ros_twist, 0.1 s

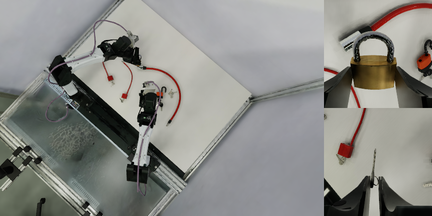R 278 -50 182, 34 66 -67, 69 -66 -29, 9. L 421 138 121, 50 -33 -80, 20 -86 47, 48. Camera 235 -235 1277, 6 5 -100, 66 -75 0

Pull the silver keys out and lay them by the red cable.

right_twist: {linear: {x: 0.000, y: 0.000, z: 0.000}, angular: {x: 0.00, y: 0.00, z: 0.00}}
right_gripper: {position: 0.000}
left_twist: {linear: {x: 0.173, y: 0.173, z: -0.038}, angular: {x: 0.94, y: 0.36, z: -0.61}}
left_gripper: {position: 0.005}
